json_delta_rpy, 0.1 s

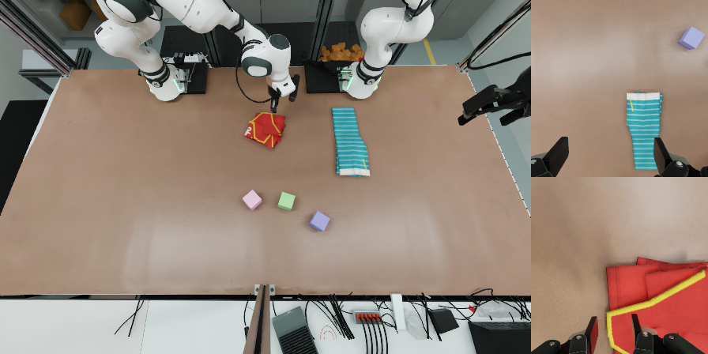R 159 61 85, -2 -1 -100, 98 -18 -2, 39. L 547 521 521, -1 4 -100, -6 -100 -4, 89. Camera 824 29 937, -33 -2 -94, 0 100 -2

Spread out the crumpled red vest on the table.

{"right": {"position": {"x": -0.8, "y": 1.3, "z": -0.8}, "grip": 0.45}}
